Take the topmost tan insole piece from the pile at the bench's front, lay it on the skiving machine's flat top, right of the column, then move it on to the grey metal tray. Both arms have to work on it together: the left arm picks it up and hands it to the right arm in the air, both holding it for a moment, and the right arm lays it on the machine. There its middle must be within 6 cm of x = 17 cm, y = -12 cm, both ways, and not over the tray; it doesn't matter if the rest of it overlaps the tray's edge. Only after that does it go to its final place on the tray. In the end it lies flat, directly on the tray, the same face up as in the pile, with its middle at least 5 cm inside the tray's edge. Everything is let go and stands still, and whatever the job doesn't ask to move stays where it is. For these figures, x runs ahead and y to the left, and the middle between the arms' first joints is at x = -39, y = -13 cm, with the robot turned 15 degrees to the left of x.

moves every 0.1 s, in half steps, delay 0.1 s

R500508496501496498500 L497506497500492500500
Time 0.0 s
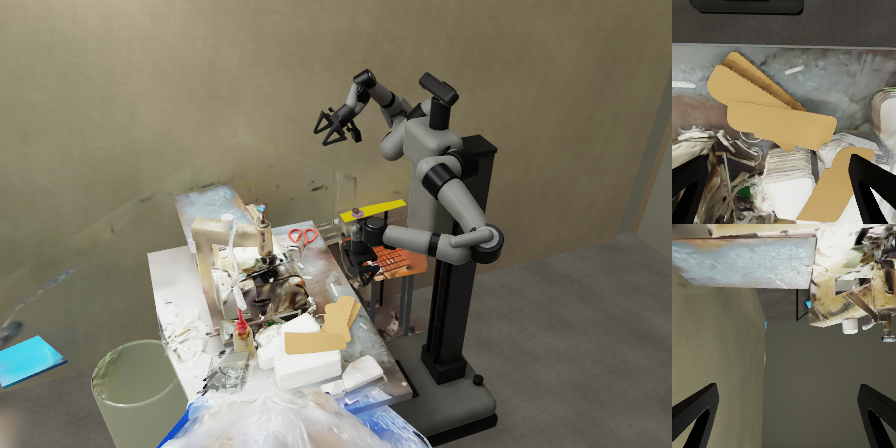C535 R485722692426562473535501406089e561735759 L518785591498600503536504407090e596728554

R502514490501494496500 L492512497500484500500
R500522487504490495500 L489520494500474500500e501482496
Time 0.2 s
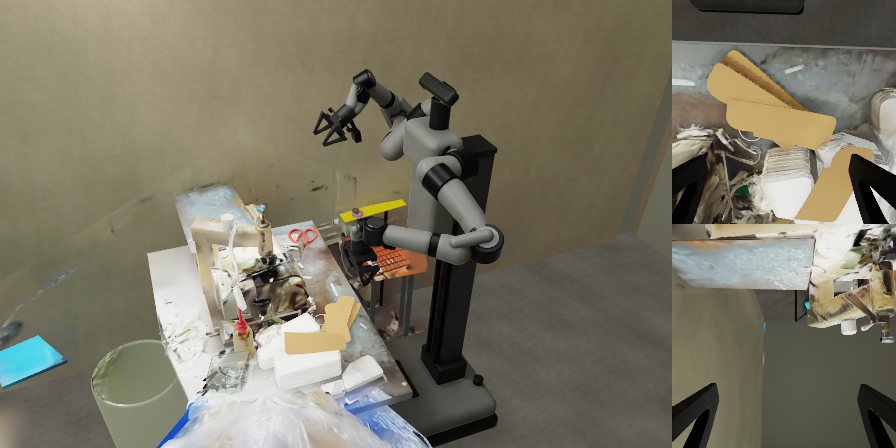C535 R485724692428563472536500407089e561735759 L518786590498600503540503408090e597728554

R502526484506488496500e478514496 L489524494502470501500e502476494
R504524484506488496500e479518494 L491518490500478500500
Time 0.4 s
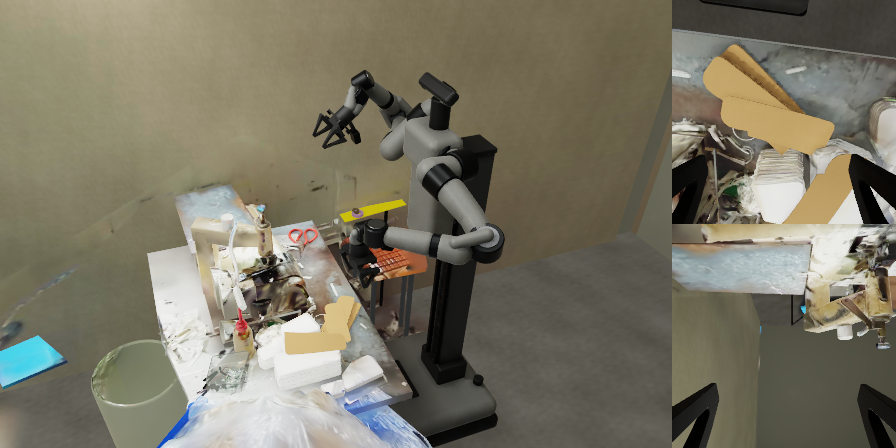C535 R485727690431566470541501409089e559735759 L517789590498600503550504413090e597727554

R502514490503492499500 L488514491500480500500
R502516488503490499500 L489518494502476501500e498490499
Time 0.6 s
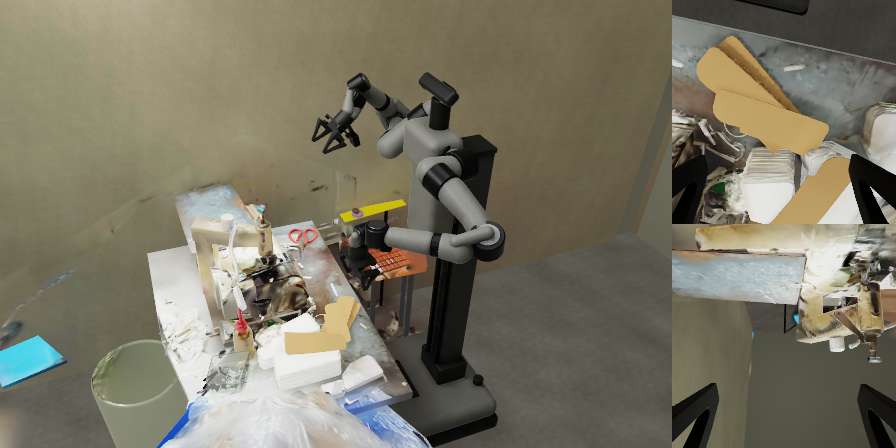C535 R485728689432566469543502410089e557736758 L516789589497600502555503416090e597726554

R504530484504488495500 L489520494503476499500e497484497
R502520488503490497500 L493514491501482498500
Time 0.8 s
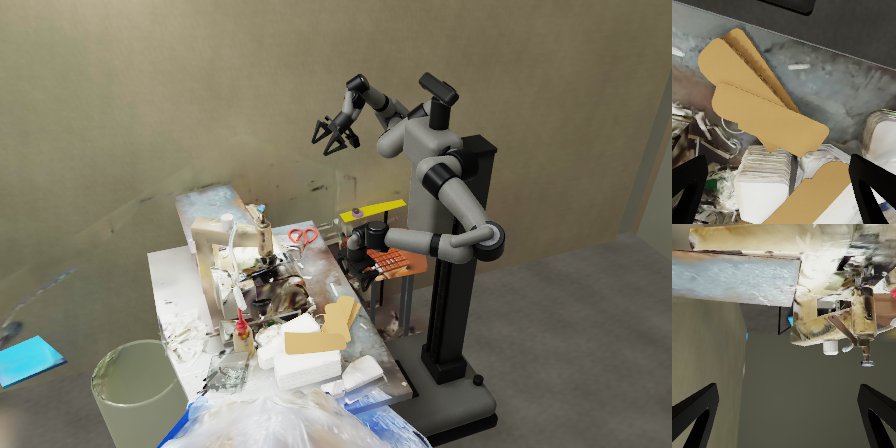C535 R485731687434568467547503412089e556737758 L516792589499600504561504421090e597726554

R502520488504490495500 L486508486499480502500
R503524486504488495500 L488516493499478502500
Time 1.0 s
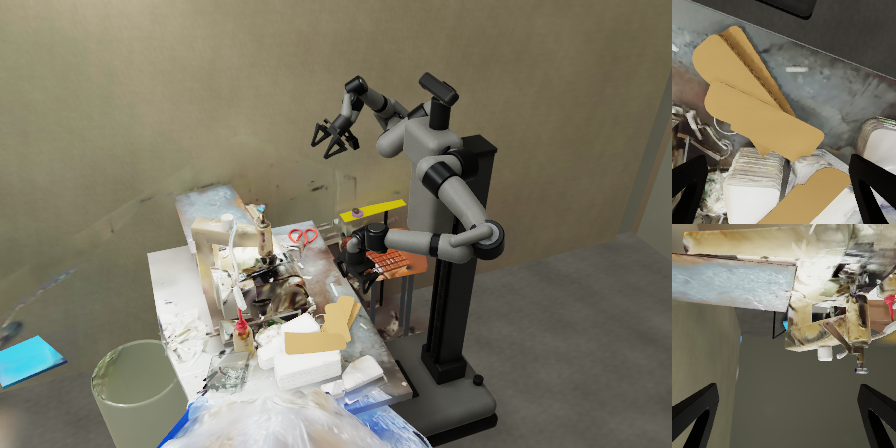C535 R485733687436569466549503413089e555737758 L514792588498600503566503425090e597725554

R502528482504488495500 L488518493499476502500
R504522484503490497500 L492518497502482501500e496492500
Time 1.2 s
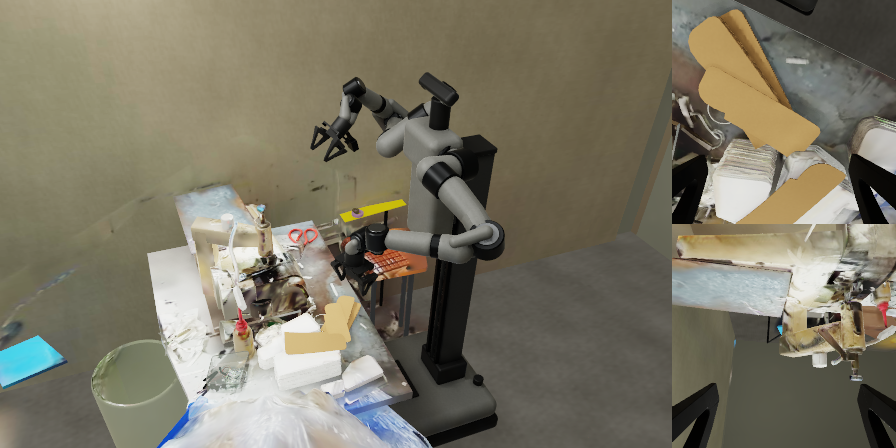C535 R485736685439571465552503415089e555737758 L513794586497600501572503431090e597726554

R503520486504490495500 L492516497502482501495e492488499
R504526484507488494500 L487514489500478500495
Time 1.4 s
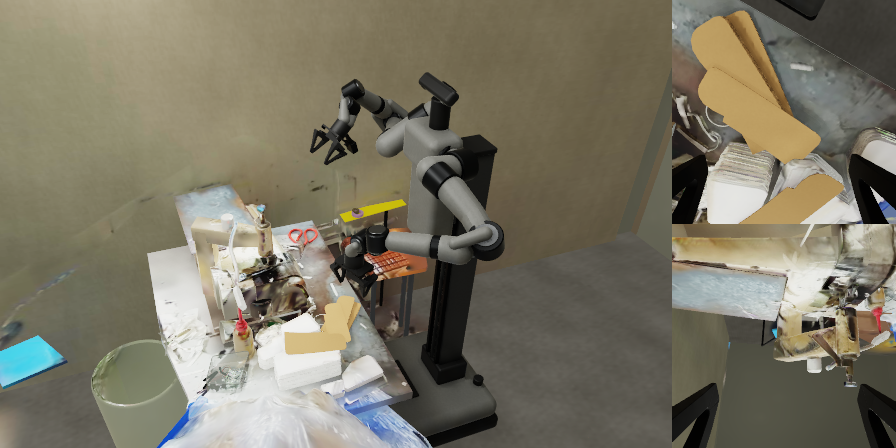C535 R485738684441572464555503416089e554736759 L514796588498600504575504434087e597726554

R502528484506486496500 L483512483499476502500
R503524486504488495500 L489516494500480500500
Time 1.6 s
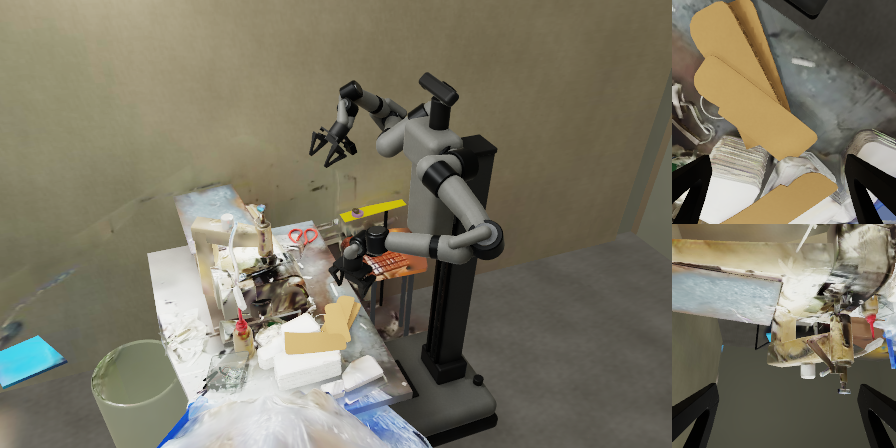C535 R484740683444574462559504419089e553735759 L511796585497600502581504441084e596726554

R506526485505488493500 L493518495500480500500
R504526484506488496500 L495522496501478498500e493498502
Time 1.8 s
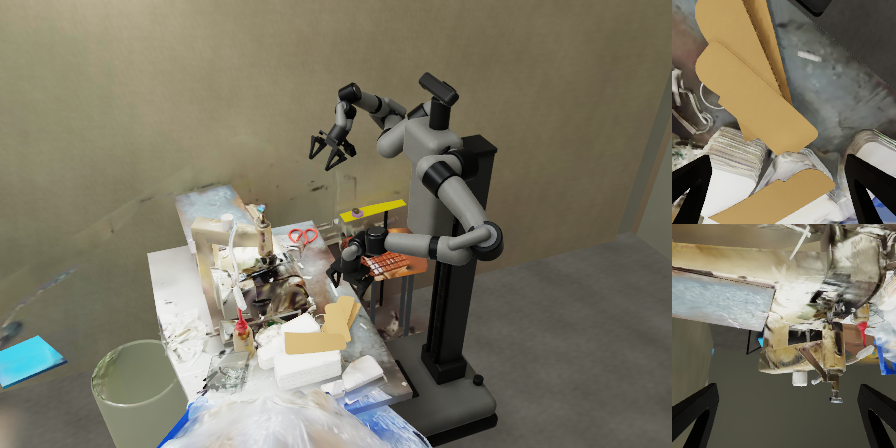C535 R484742682446575462561504421089e552733759 L510798585496600502584504446084e596727554

R504530482504488495500 L494524493501476498500e489496500
R506526485504490495500 L484512490501480503500
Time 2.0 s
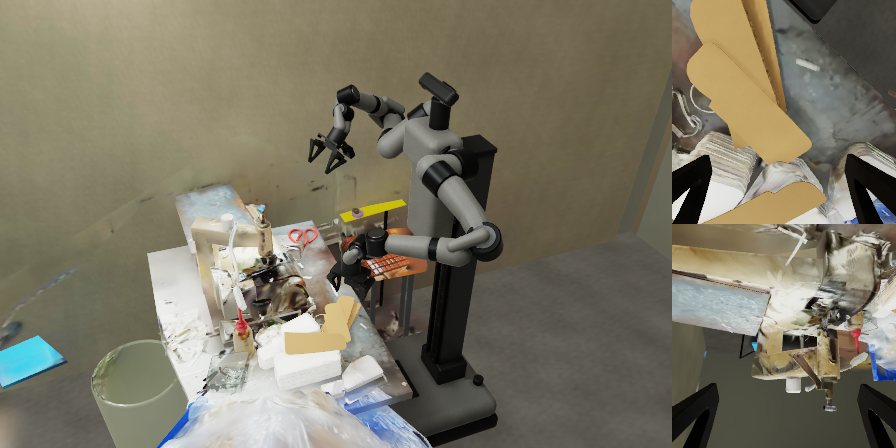C535 R484745680449577461565504424089e551732760 L512802585499600502588502453084e596727554

R505524487504490495500 L479506488499480504500
R504526484504488495500 L488516493499478502500
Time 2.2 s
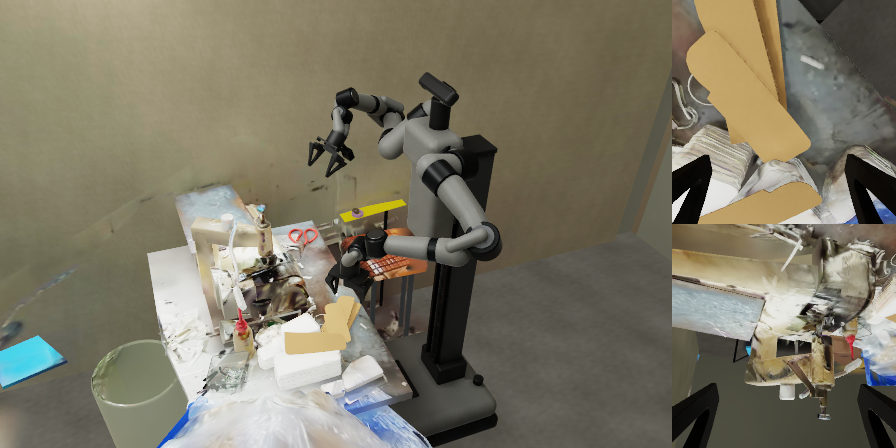C535 R484747680451578461567505426089e550730760 L509801583497600501591503459084e595728555

R504532482505486493500 L489520494500478500500
R506526485505488493500 L497522497503482499500e490504503
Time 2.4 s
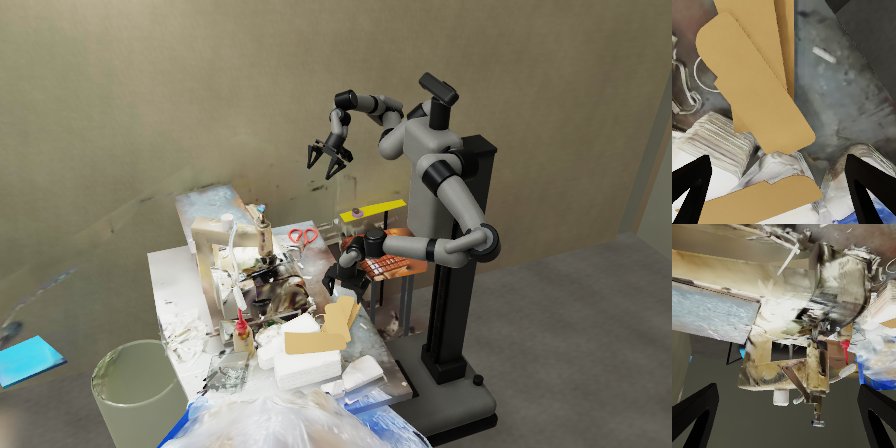C535 R484750678454579460570504429089e549729760 L507802582495600501594505466084e595729555

R506526485505490493500 L497522497501480498500e489500502
R504526484504488495500 L488516491500478500500
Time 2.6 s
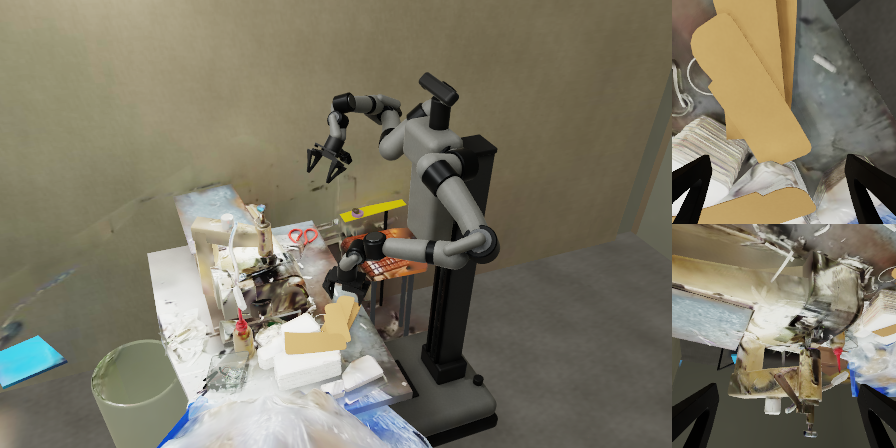C535 R484752677457581460572504431089e547728760 L509806583499600502596502472084e594730555

R504528482504488495500 L479510488499476504500
R506524485504490495500 L489514494501480503500
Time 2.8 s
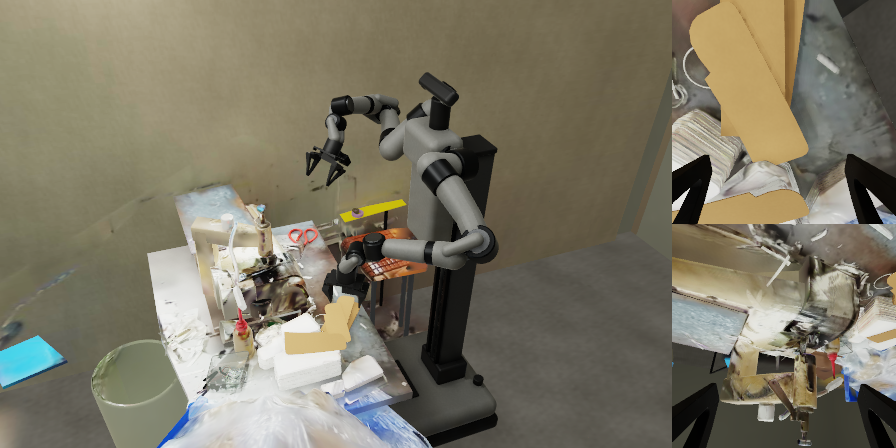C535 R484755676459582459575504434089e545727760 L506806581497600500598503480084e593731556

R506526485505488493500 L493516495500482500495
R504526484505488493500 L496522494501478498495
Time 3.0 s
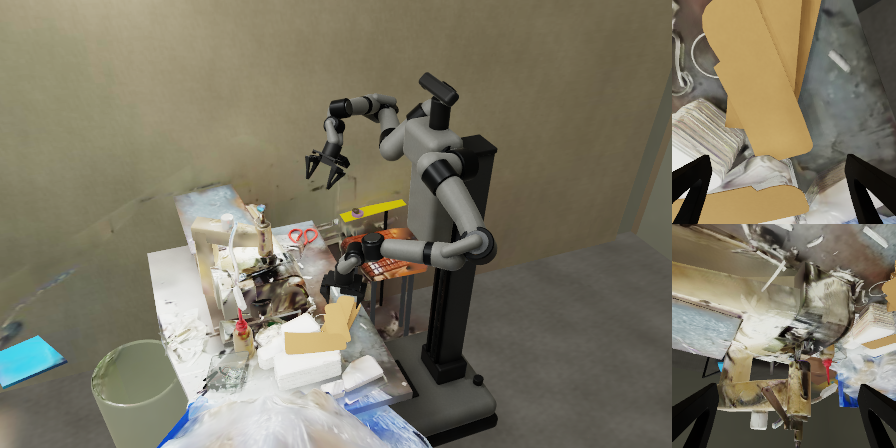C535 R484757675462583459577504437089e543725760 L505807580496600500599504485082e593732556

R504528484505488493500 L495522496501476498500e487510506
R503522486504490495500 L498522499501480498500e488504504
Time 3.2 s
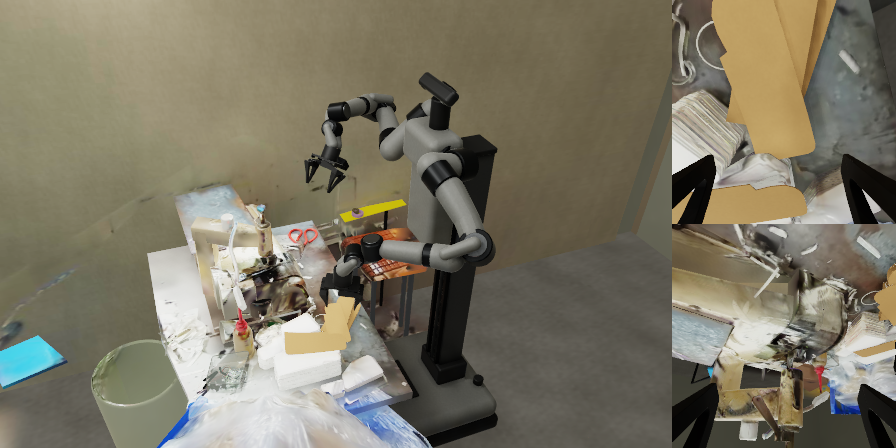C535 R485760673466585460580504440089e541724759 L506809580497600500600503494079e592734557

R503522486502490494500 L493518495500480500500
R501524485502490494500 L482510491500476504500
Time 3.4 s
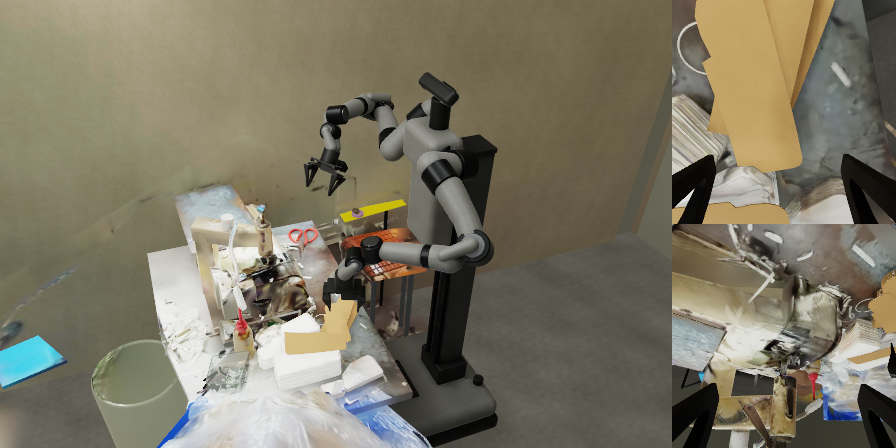C535 R485762672468586460582503443089e539722759 L505811580498600500600502500079e591735557

R501526485505488493500 L489518496501476503500
R500518489504492495500 L492516497499482502500
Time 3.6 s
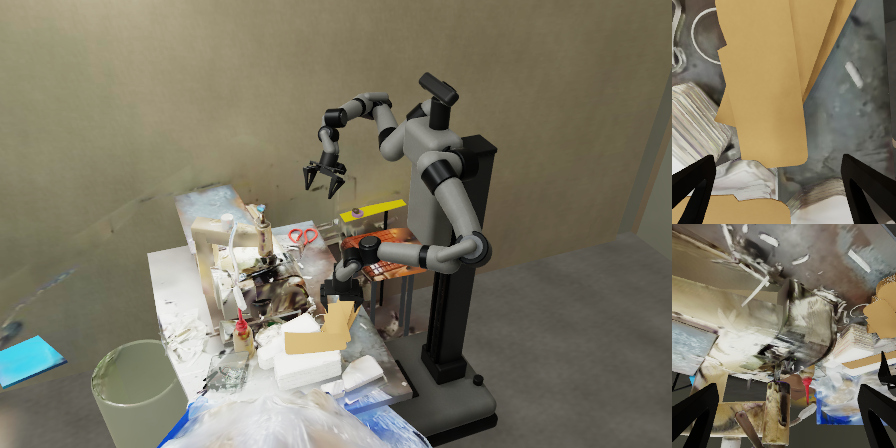C535 R485765671472587460584502446089e537721758 L504812579497600500600503508079e590736558

R498510493501496498500 L494522498500490500500
R500508496499496497500 L496526499
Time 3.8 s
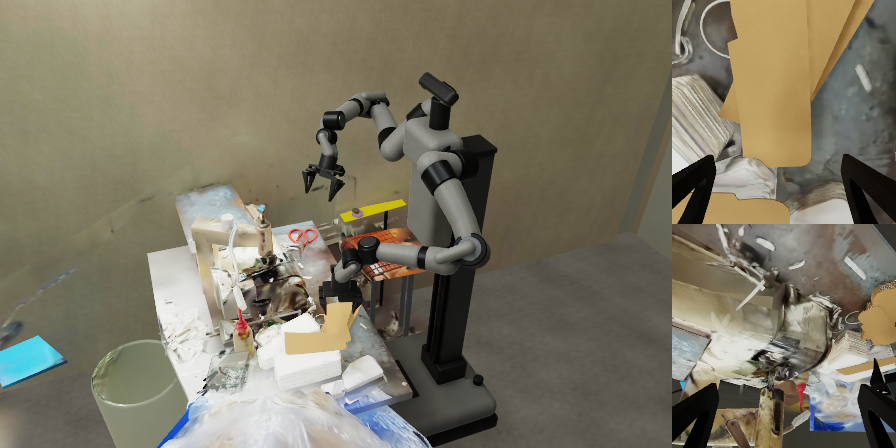C535 R485766670473588460585503448089e535720758 L503813579496600499599504512079e590738559

R502508494 L498528499500496500500
R500508496501498498500 L497524501
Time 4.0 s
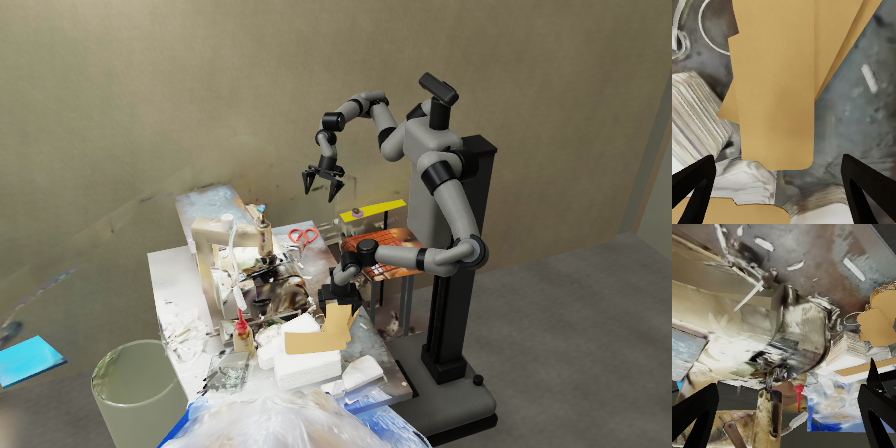C535 R485767670474588460586502449089e535720758 L503815578497600499599503513079e589739559

R500508496501498498500 L496522500502496501500
R500506496 L496522499
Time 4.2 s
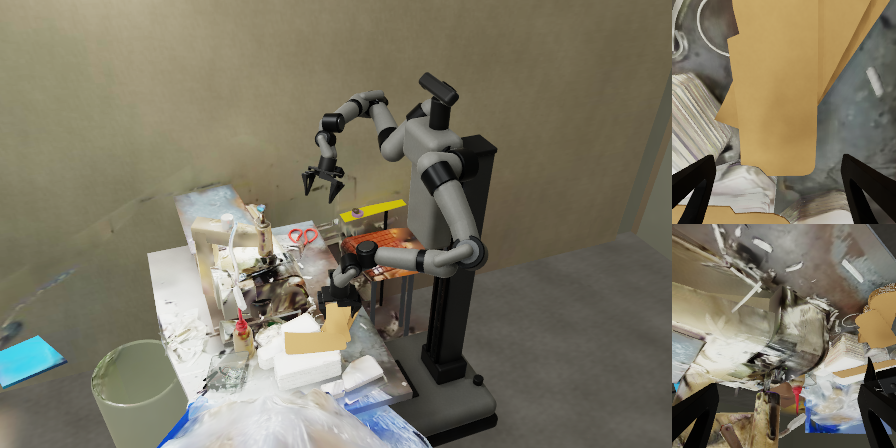C535 R485768669475588460586502450089e534719757 L502817578497600499599503514079e589741560

R501504496501498498500 L497520501
R501504498 L496516500499498502500
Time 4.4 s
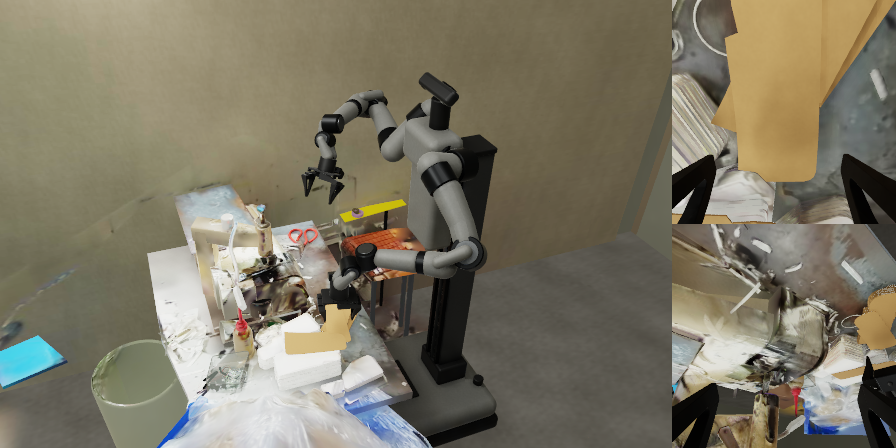C535 R485768669475588460587502450089e534719757 L502819578497600500599503515079e589742560

R499504497501498498500 L496516499
R499504497 L497512501
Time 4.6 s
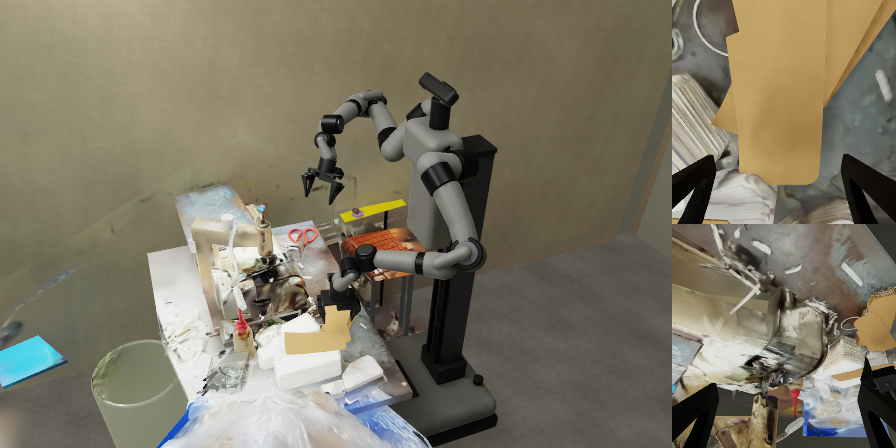C535 R485769669476589461587502451089e533718757 L502819577496600499599504515079e588742561

R501502498 L500512500
R501502498499498497500 L499514502
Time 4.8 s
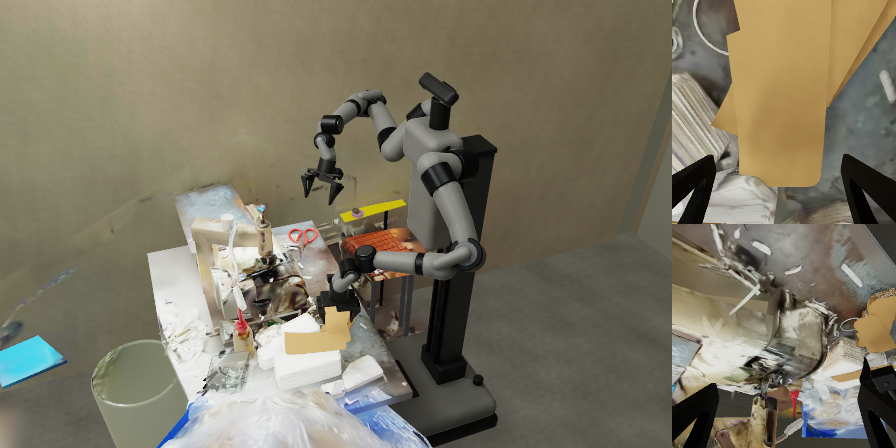C535 R485769669476589461587502451089e533718757 L502820577496600499599504515079e588743561

R501504496 L499516502
R501504496 L501516503
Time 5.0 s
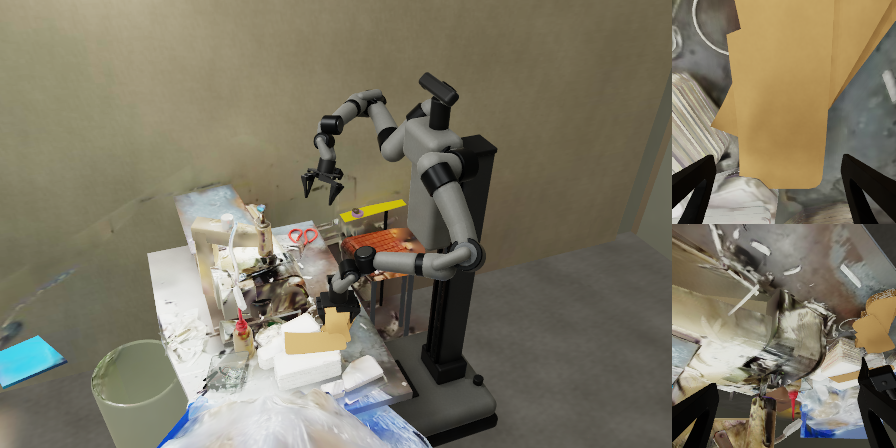C535 R485769668477589461588501452089e532718757 L502821577496600499599504516079e588743561

R501504498 L500514504
R501504498501498498500 L501516503
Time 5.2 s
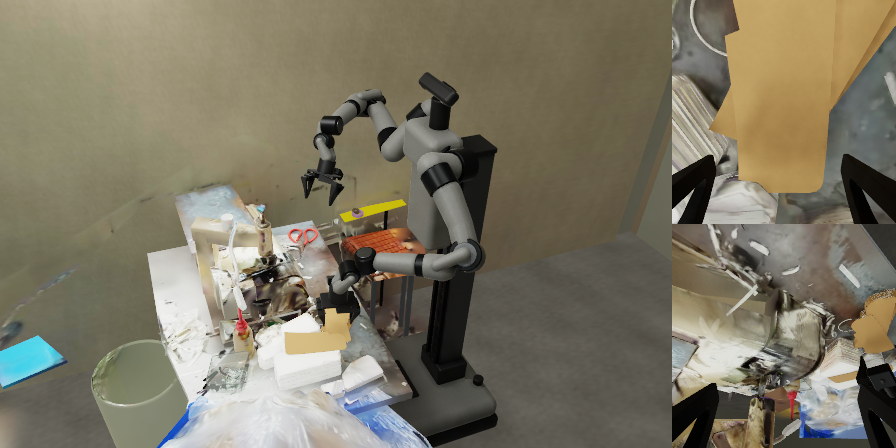C535 R485769668477589460588501452089e532718757 L502822577496600499599504516079e588744561

R499504497 L499516504
R499502497 L501516503
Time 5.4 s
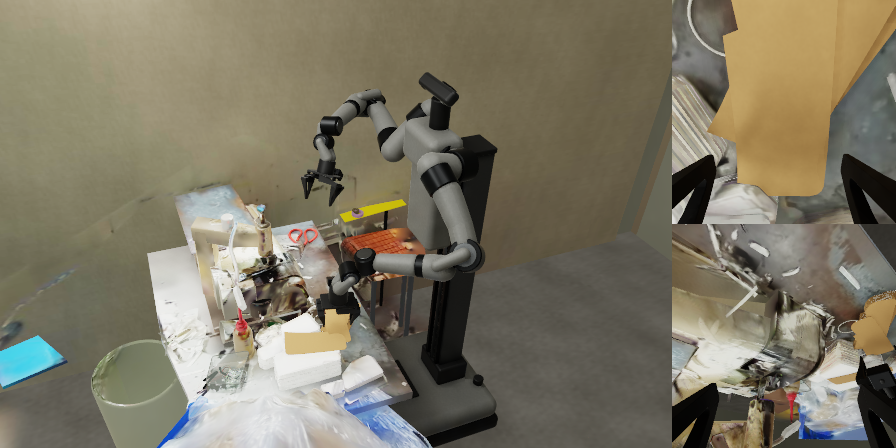C535 R485770668478589461588501453089e532718756 L502823577496600499599504516079e588744562

R499502497 L499514502
L499516502
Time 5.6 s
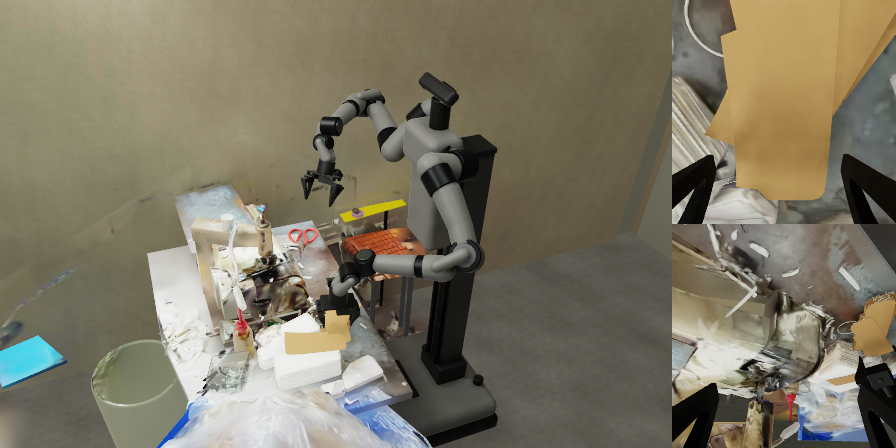C535 R485770668478589461588501453089e531717756 L502824577496600499599504515079e588745562

R501502498 L501512503
L500508504
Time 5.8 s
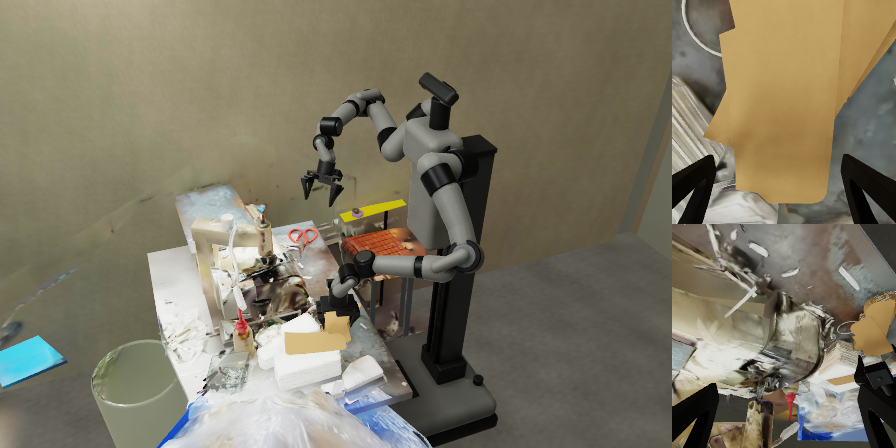C535 R485770668478589461588501453089e531717756 L502825577497600499599504516079e588745562

L500506504
L500506504
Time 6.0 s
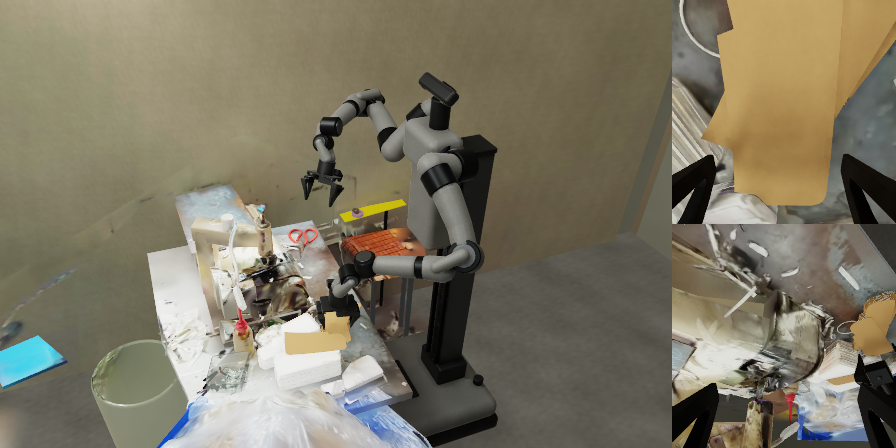C535 R485770668478589461588501453089e531717756 L502825577497600499599504516079e588745562

L501506503
L501506503
L501504503
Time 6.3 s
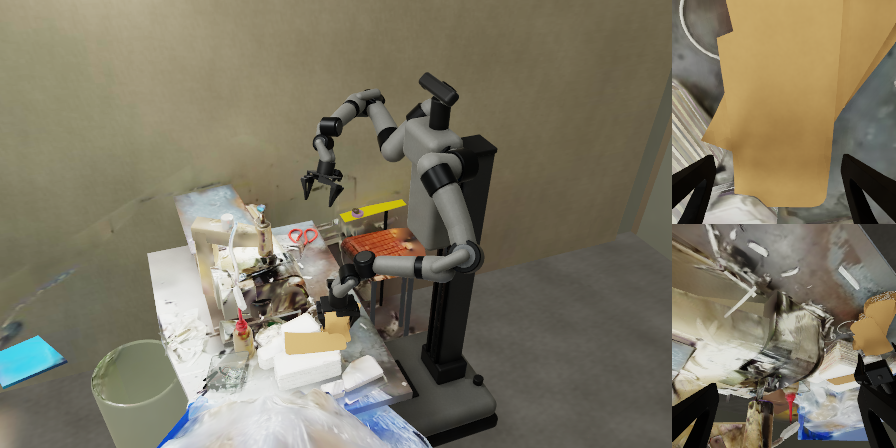C535 R485770668478589461588501453089e531717756 L502825577496600499599504515079e588745562

hold
hold
